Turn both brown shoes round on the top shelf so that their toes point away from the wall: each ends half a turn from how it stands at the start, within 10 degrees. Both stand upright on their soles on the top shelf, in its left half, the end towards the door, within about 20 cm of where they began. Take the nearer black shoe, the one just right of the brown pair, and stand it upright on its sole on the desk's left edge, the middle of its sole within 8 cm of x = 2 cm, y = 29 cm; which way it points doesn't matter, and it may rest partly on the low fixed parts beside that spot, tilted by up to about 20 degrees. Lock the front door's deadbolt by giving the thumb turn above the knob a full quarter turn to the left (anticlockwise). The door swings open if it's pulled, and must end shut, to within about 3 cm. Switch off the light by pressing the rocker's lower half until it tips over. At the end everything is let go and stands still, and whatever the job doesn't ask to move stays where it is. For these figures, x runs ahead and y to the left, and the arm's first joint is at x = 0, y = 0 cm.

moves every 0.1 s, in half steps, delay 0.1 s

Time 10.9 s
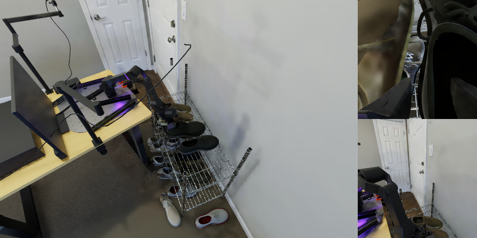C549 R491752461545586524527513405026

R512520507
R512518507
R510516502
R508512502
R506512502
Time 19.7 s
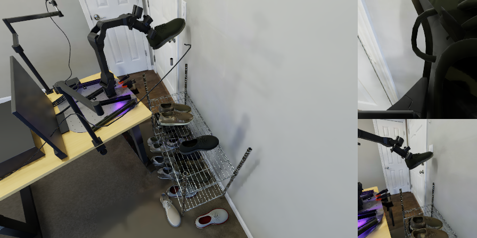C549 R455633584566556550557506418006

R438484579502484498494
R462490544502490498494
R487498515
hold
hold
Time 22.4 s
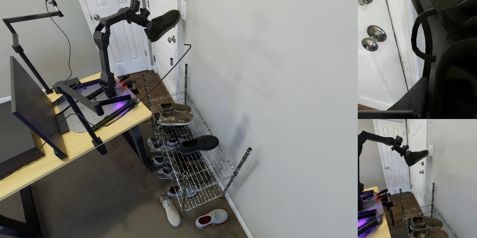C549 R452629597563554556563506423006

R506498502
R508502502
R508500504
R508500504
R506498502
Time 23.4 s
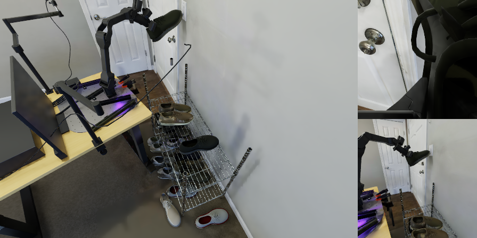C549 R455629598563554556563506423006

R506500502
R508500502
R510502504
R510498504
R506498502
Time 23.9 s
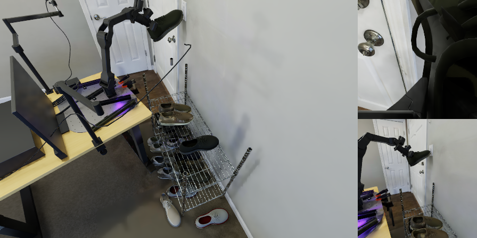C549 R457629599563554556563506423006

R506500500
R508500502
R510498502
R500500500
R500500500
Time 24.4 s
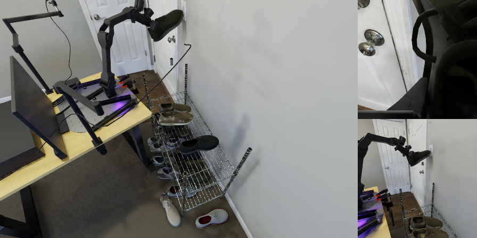C549 R457629599562555556564506423006

hold
R502498500
R492494496
R480492491
R482494491
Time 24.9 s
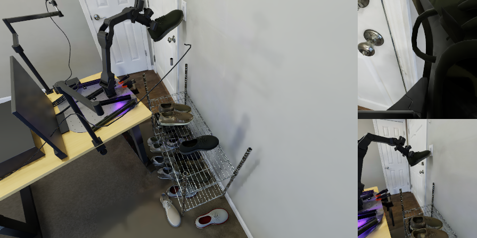C549 R456628599563555556563506423006

R480494491
R480494491
R481496489
R480494491
R482496491
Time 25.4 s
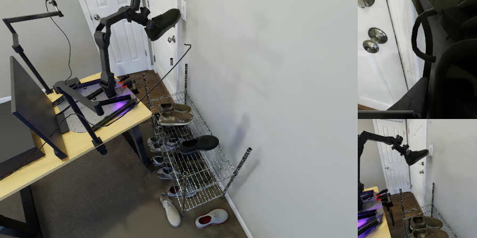C549 R451627597563554556563506423006

R484496493
R486496495
R488498493
R492498496
R492496496
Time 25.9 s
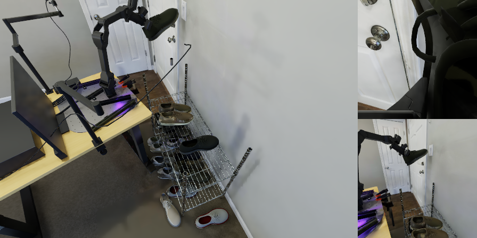C549 R448626595563554556563506423006

R492498496
R492498496
R492496496
R492498496
R492498496
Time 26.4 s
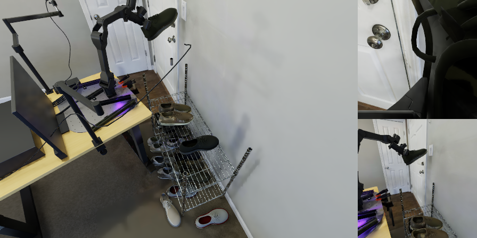C549 R446625594563554556563506423006

R492498496
R490498496
R490496496
R492498496
R494498496
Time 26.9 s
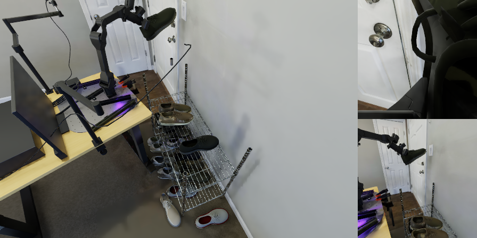C549 R444624594563554556563506423006

R494500496
R496500498
hold
hold
hold
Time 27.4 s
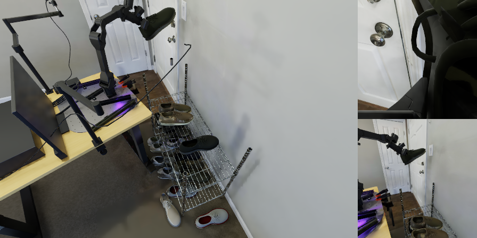C549 R443624593563554556563506423006

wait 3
R500498502
R504502506498496496494
R509504512494492492494
R517508517493490486494
R521508523491488482494
R525512527489488477494
R529514529485486473494
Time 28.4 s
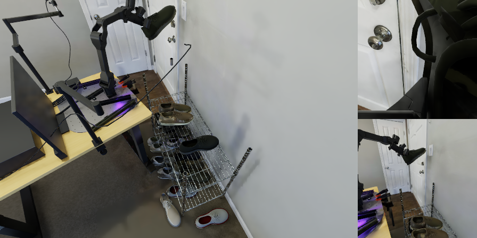C549 R447626598565550558570493429006

R530518532484484469494
R534516532484482467494
R538518532482482463494
R540520532480482461494
R541522530478484459494
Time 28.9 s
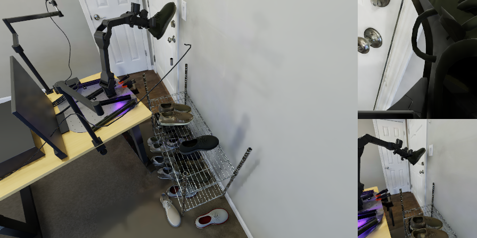C549 R456631605568539562573462444006

R539520528476486457494
R539520526474486455494
R539522522474488455494
R537522518476488455494
R537522514476490453494
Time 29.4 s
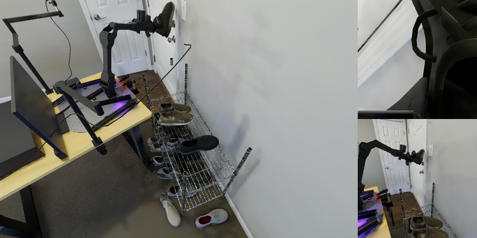C549 R466637611572526564558426464006

R533520512474494455494
R532520508476496457494
R528520505476496459494
R526518503478496459494
R524518499478498463494
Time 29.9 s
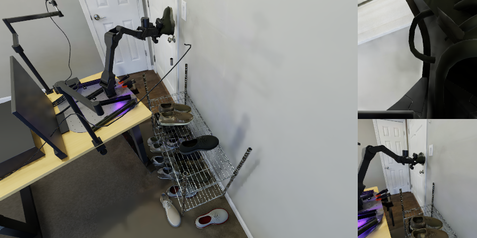C549 R474642612576512564527405486006

R518514499482500467494
R516512499483500471494
R514512497485502475494
R510510499489502479494
R506506498493500486494
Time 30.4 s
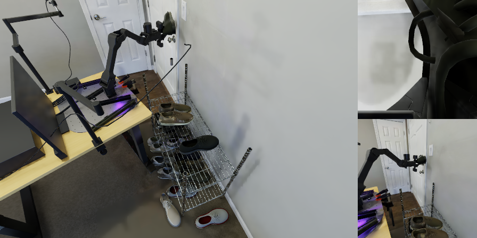C549 R478645612577503564503400500006

R502504500496500492494
hold
hold
hold
hold
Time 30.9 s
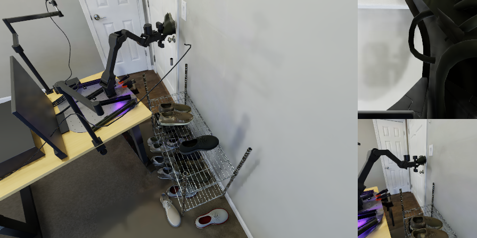C549 R479646611577501564500400502006

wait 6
R506502502
R508500504
R518498507
R523500511
R519502511
R519500511
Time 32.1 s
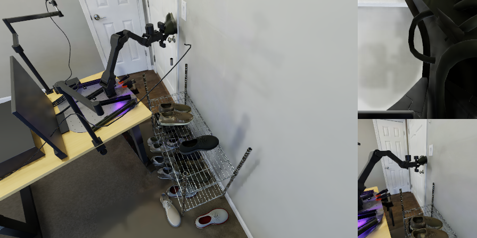C549 R483646613577501564500400502006

R523500513
R523500511
R524498509
R525500513
R521500513
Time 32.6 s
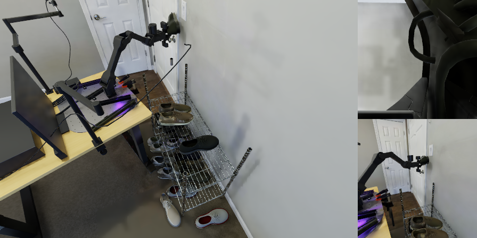C549 R488647617577501564500400502006

R515496513
R511500515
R503496518
R497494520
R495490518
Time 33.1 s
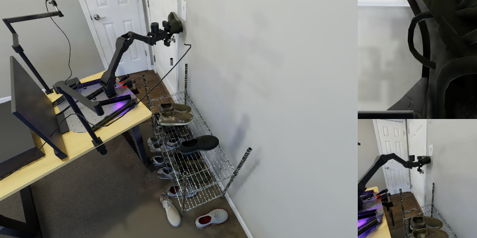C549 R491646620577501563500400502006

R493490518
R487486523
R487486525
R485490527
R485490529
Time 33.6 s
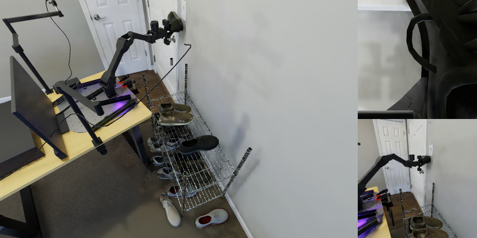C549 R491645623579502561501400503006

R482492531
R476498537500494500494
R474502539500492500493
R472506543500492500493
R468510546500490498493
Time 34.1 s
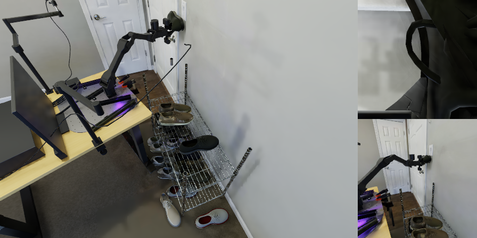C549 R492644625582502557500400503007

R500500500500500500493
R500500500
R488508509
R494504506
R496504504
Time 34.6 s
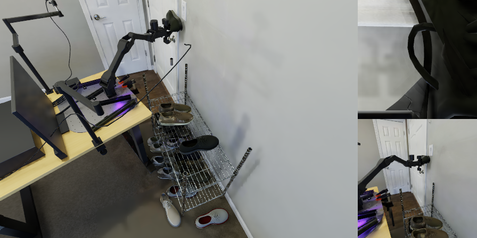C549 R490646627580502560500400502007

hold
R498502502
R498500500
R498498496
R499492488
R499486478
R493484478
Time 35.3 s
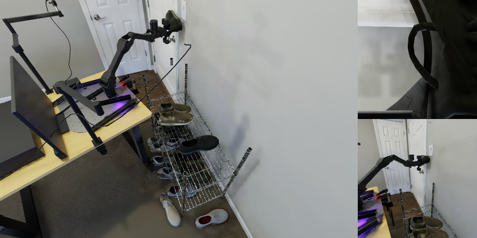C549 R489645626579503561501400503006

R489484477
R485480477500498498494
R483482477
R485482479
R489484481
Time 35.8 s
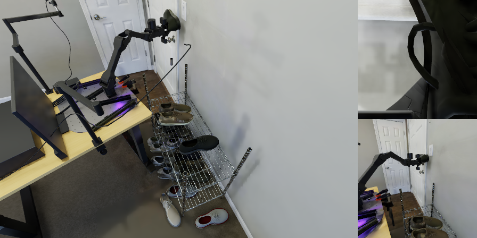C549 R485641621578503562500400504006

R491486484502500500494
R489486483
R489486485
R491488486500498500494
R491488488
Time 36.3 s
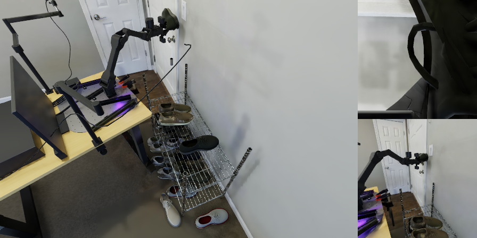C549 R482638618578502563501400503006

R493488488
R493490490
R495492490
R495492490
R495490490
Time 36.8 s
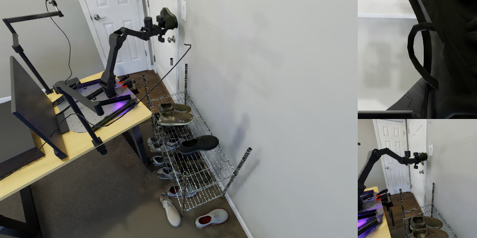C549 R480637616577503564501400503006

R496490492
R496492492502500498494
R498494492
R496494492
R498492492
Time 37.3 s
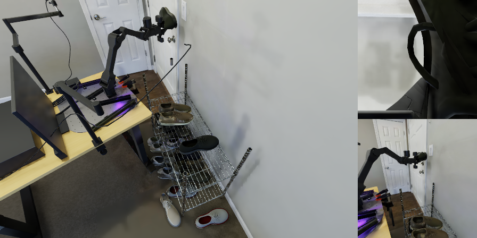C549 R478636615577502564500400503006

R496492492500500500494
R496492492
R494492492
R494494492
R498494494
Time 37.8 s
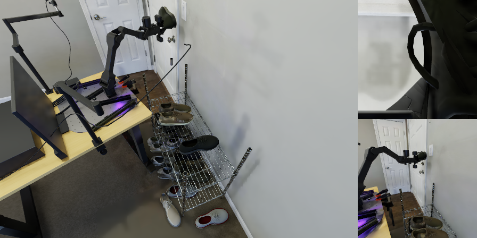C549 R477634613577502564500400503006

R500496496
R502496496
R502496496
R502496496
R502496496
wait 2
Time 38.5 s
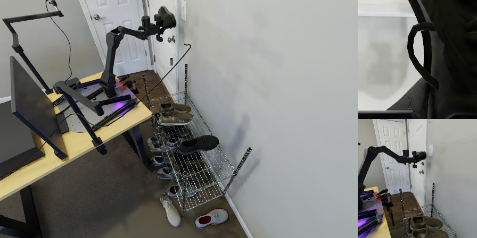C549 R477634613577502564500400503006

hold
R506502500500496500494
R522512499500490500494
R542524492502484500494
R557536487502478500494
R563544479500472500494
R564548471500470500494
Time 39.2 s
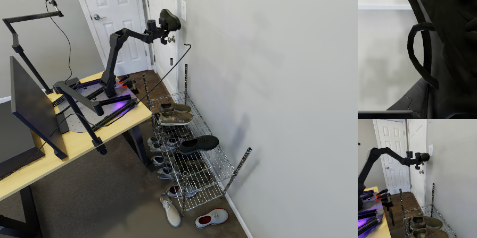C549 R487641610566502575501400501006

R558546463500472500494
R548544462500474500494
R534534468500478500494
R519520477500488500494
R506508492
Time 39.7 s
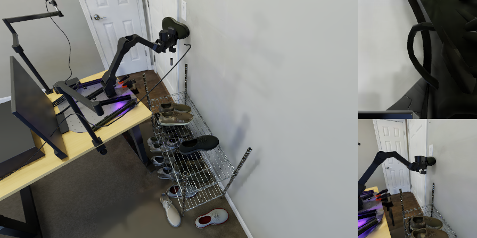C549 R498650601551501586502400500006

hold
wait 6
R500500502
R500500508
R499498510
R501500510
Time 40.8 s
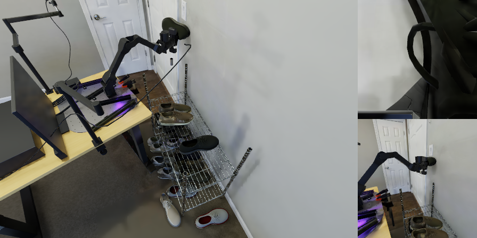C549 R499650602551501586502400500006

R502502506
R502502508500498500494
R502500508
R499502510
R499500510
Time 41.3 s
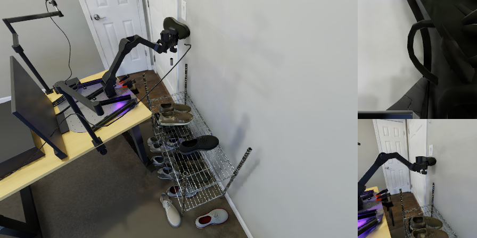C549 R499650604550501586502400500006

R500500508
R502500506
R502500508
R501500510
R499500512
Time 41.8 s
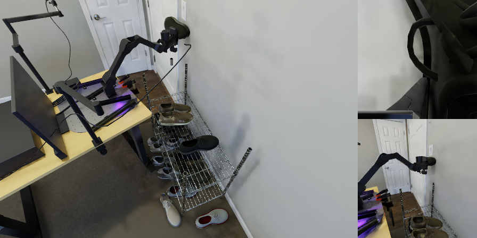C549 R499650606550501586502400500006

R500500508
R500502508500498500494
R500500508
R502500508
R499500510
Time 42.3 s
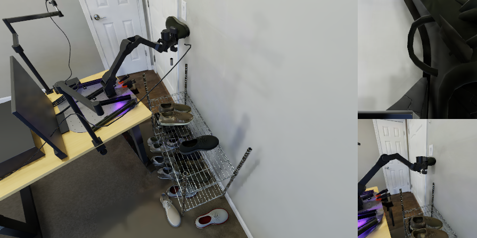C549 R500650608550501587502400500006

R500502508
R500500500
R500500500
hold
hold
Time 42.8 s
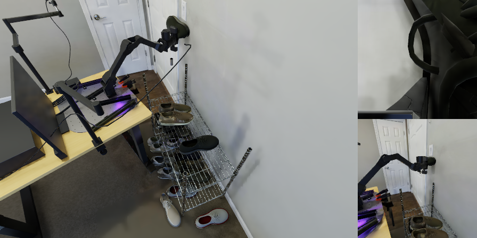C549 R500650608550501587502400500006

R498500500
R494500498
R490500498
R490498496
R492496496
R494492496
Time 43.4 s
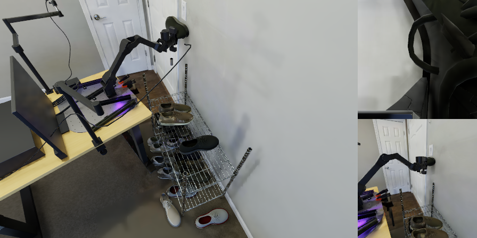C549 R498650608549501587502400500006

R496496498
R500496498
hold
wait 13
R498496508500502498494
R497484528498510496494
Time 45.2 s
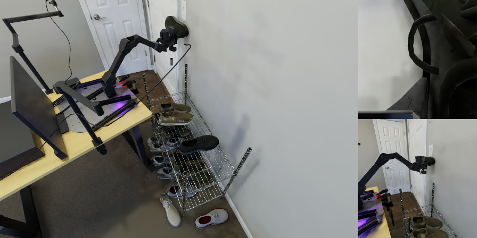C549 R498649608549501587502400500006

R489468556496516492494
R478454575493522490494
R466448580491526488494
R456444576489530487494
R446446569489528489494
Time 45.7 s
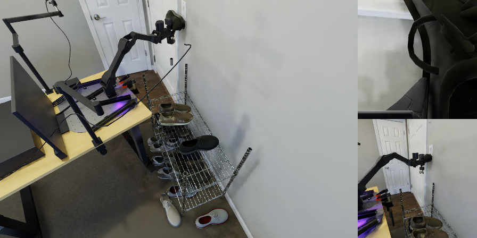C549 R491639625565501576492401508006

R445448553491526490494
R450460538492520492494
R469478518494514496494
R488492505498506500494
hold
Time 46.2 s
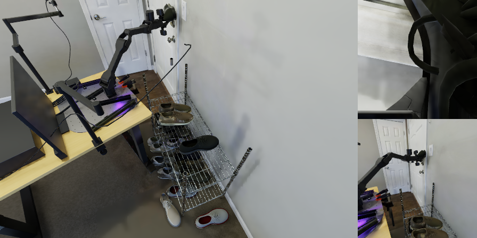C549 R481630634575501566487402517006

R504502498
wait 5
R500502502
R498504504
R502506504
R502508504
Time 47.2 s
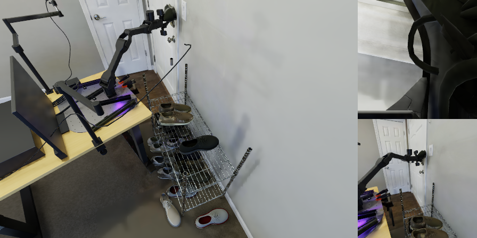C549 R482631634575502566488402517006

R500508506
R500508506
R500504504
R500504504500502498494
R500506504
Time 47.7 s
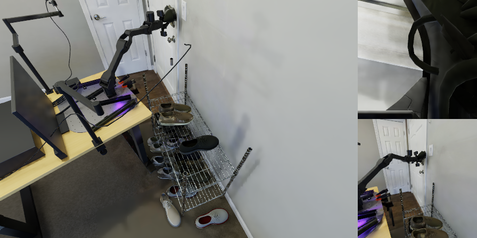C549 R482633636575502566488402517006

R500506506
R502504504
R500502504
R500506502
R498506504
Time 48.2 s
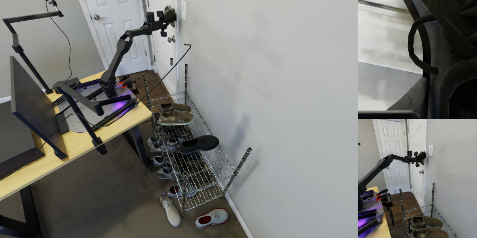C549 R481634637575501566487402516006

R500508504
R500506502
R500508504
R498512504
R498512504
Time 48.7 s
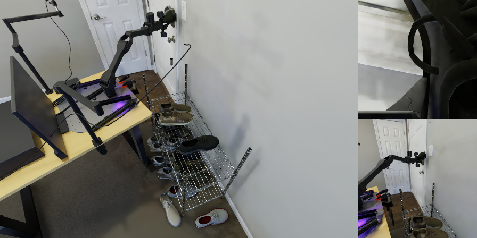C549 R481635637576500565487402516006

R498514506
R498510506
R498512506
R500512504
R498516506
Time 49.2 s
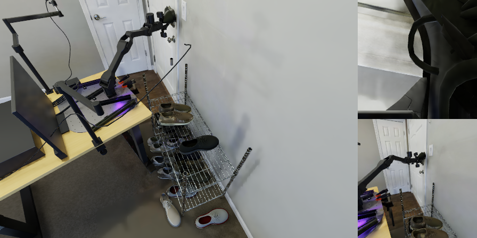C549 R481636638576500565487402515006

R498516506
R498514506
R498514506
R498516506
R496518506
